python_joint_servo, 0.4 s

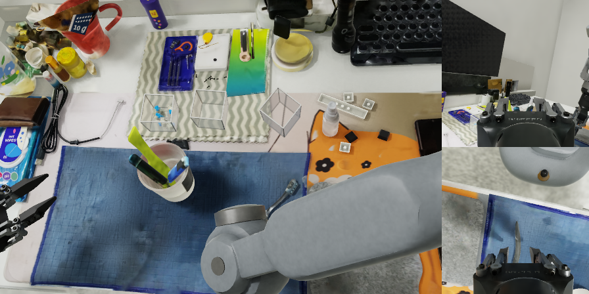R joints -155 -59 73 125 -40 -8 -54, 299 -121 31, 21 5 -98, -18 98 1, 38. L joints 105 -37 -31 -97 -60 -26 53, 354 207 188, 56 -82 8, -82 -54 18, 47. Camera 148 -198 855, 38 18 -91, 7 -98 -17
right.servo_j([-2.714, -1.023, 1.268, 2.174, -0.702, -0.145, -0.935])
right.gripper.move(0.038)
left.servo_j([1.827, -0.649, -0.538, -1.693, -1.045, -0.455, 0.922])
left.gripper.move(0.047)

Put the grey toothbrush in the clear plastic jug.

right.servo_j([-2.721, -1.060, 1.232, 2.132, -0.694, -0.156, -0.897])
right.gripper.move(0.000)
